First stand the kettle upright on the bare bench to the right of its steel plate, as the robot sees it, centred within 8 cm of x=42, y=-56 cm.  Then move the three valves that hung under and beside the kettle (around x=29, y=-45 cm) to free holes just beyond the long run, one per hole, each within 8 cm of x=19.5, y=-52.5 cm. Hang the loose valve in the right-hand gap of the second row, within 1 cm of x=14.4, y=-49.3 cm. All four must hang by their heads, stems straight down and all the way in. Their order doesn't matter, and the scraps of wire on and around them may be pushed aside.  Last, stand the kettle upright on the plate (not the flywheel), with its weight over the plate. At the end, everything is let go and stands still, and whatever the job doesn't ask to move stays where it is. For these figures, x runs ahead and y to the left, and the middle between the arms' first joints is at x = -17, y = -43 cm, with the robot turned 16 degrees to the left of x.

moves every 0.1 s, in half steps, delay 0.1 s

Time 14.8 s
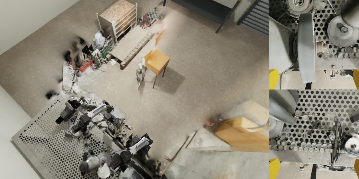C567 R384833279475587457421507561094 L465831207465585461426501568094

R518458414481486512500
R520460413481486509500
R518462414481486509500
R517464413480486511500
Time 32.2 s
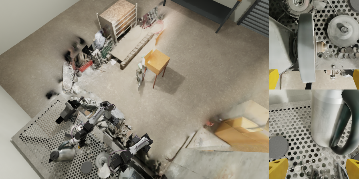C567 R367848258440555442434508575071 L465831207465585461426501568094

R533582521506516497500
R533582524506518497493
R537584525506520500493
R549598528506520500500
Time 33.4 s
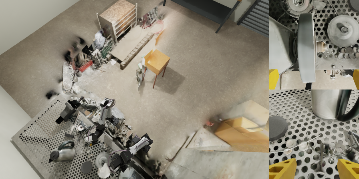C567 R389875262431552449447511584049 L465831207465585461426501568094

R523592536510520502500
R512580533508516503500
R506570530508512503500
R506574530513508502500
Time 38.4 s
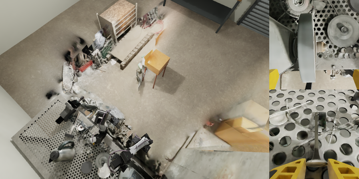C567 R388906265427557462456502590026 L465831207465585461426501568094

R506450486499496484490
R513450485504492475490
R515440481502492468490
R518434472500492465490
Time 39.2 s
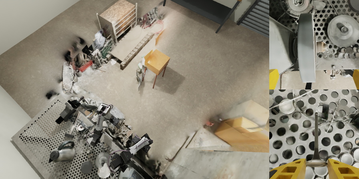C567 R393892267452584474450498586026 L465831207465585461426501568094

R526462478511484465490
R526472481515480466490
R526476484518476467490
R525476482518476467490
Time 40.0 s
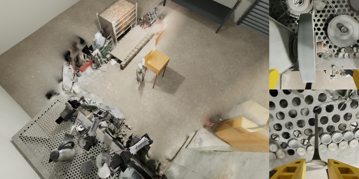C567 R398881266489599496435496576026 L465831207465585461426501568094

R522492488521480467490
R524494488521484467490
R523496489524490467490
R523498489524494467490
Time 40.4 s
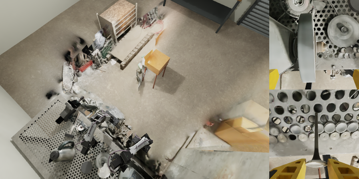C567 R400879266507599513428496570026 L465831207465585461426501568094

R516502488513498476490
R517504489515498478490
R520500495521500475490
R516502493515500481490
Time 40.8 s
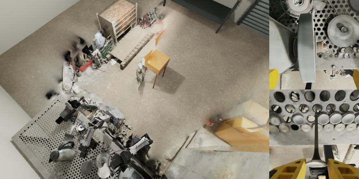C567 R402879265520594526427496568026 L465831207465585461426501568094

R512504492505500487490
R509498495499500493490
R507496496
R506498497
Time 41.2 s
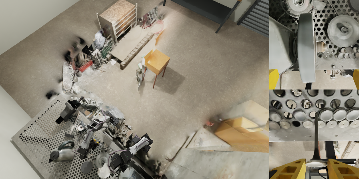C567 R403879264525592531427497568026 L465831207465585461426501568094

R506498497
R506498497
hold
hold
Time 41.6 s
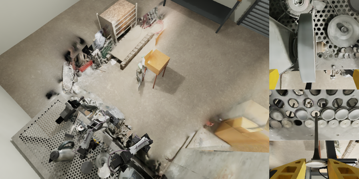C567 R403879264526592530427498568026 L465831207465585461426501568094

hold
hold
hold
R504500502501498499490
R508498503
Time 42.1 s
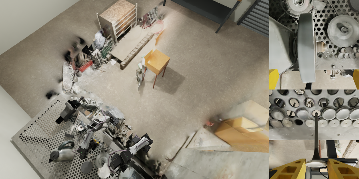C567 R404879264527591530427499568026 L465831207465585461426501568094

R507498502
R506500500
R506510503504498499490
R506520503509498497490
R505528506513498496490
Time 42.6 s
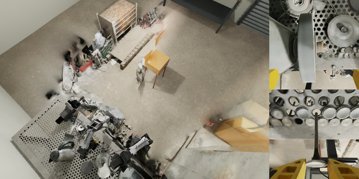C567 R404879264527591531427499568026 L465831207465585461426501568094

R505532506514498495490
R505530506514498495490
R505530506513498496490
R501538501506498497490
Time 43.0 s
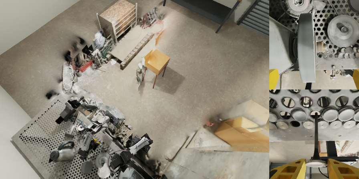C567 R404884264531587538427496568026 L465831207465585461426501568094

R499544501
R496564501497500500490
R497578508499502499490
R502576511
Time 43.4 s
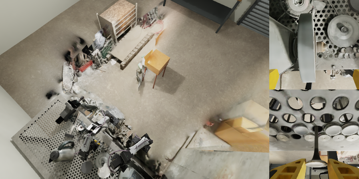C567 R403892262530588536426498568026 L465831207465585461426501568094

R502568511
R504544510
R505524511
R504512510
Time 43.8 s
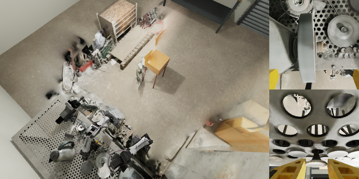C567 R403901262531588536427498568026 L465831207465585461426501568094

R504510510
R504510510501500499514
R504506510501500499513
R503502509501500499509
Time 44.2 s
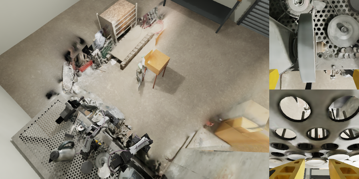C567 R403902263531588536427498568034 L465831207465585461426501568094

R501500504
hold
hold
R497472497
R496448496
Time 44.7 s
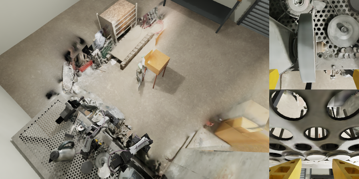C567 R404902264532587537427498568038 L465831207465585461426501568094

R489446486496500504500
R478456465484500509500
R463468444477498516500
R451474428471496522500
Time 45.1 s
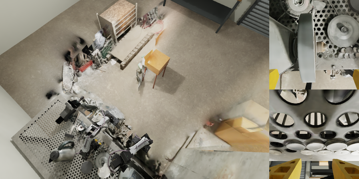C567 R403898263532587538427497568038 L465831207465585461426501568094

R453478432473496520500
R450486432474496522506
R444492429477496525506
R440496425477496525500
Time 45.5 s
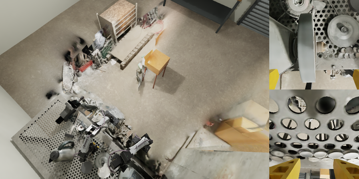C567 R398896253525593525426502568042 L465831207465585461426501568094

R439502426479496525500
R437506427479496525500
R438506429479496525500
R441502432479496525505
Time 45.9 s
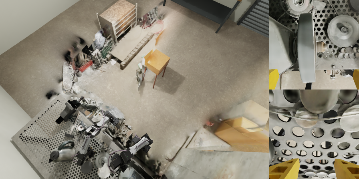C567 R390897242515598511425504566044 L465831207465585461426501568094

R445502439482496525505
R451502448485496522500
R460508461490498518500
R467514468494498514500
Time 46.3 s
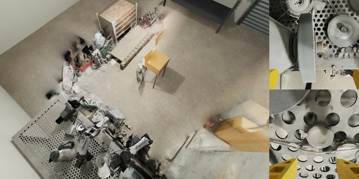C567 R384899233506600500424504565048 L465831207465585461426501568094

R475510479498500510500
R479514487500500508500
R481514488498500510500
R482516490500500508500
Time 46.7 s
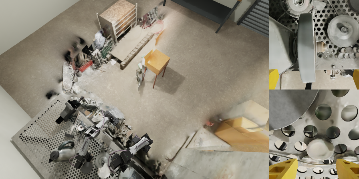C567 R383901231504600498424504564048 L465831207465585461426501568094

R487520498503500506500
R489526502505500506500
R489528502505500506500
R491530505507500504500
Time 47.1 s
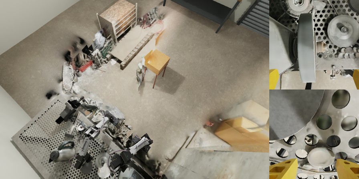C567 R382903229502600496423504564048 L465831207465585461426501568094

R493526507507500504500
R494520508507500504500
R493516507506500503500
R493516507506500503500
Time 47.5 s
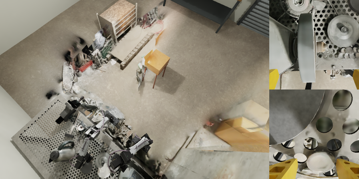C567 R382904229502600496423504564048 L465831207465585461426501568094

R493516507504500504500
R493516507504500504500
R494514508506500503500
R496508507
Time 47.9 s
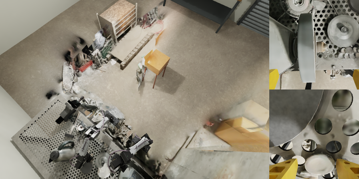C567 R381905229501600497423503564048 L465831207465585461426501568094

R494506505
R496506504
R496506504
R496506504
R496506504
R496506504
R496506504
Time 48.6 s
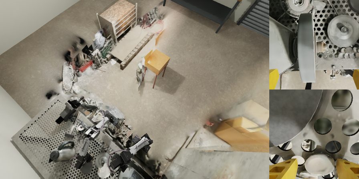C567 R381905229501600497423503564048 L465831207465585461426501568094

R497506503
R499506501
R499504501
R499504501
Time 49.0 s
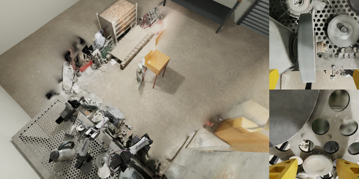C567 R381905229500600498423502564048 L465831207465585461426501568094

R501504501
R501504501
R501504501
R501504501
R501504501
R501504501
R501504501
R499504501500500500493
R497502503500500500493
R499502501501500499460
R499502501501500499460
R500502500500500500465
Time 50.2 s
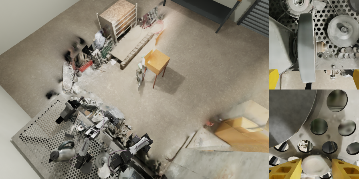C567 R380905230500600498423501564036 L465831207465585461426501568094

R500502500499500499465
R500502500499500499465
R496498496
R492494491
R496476490
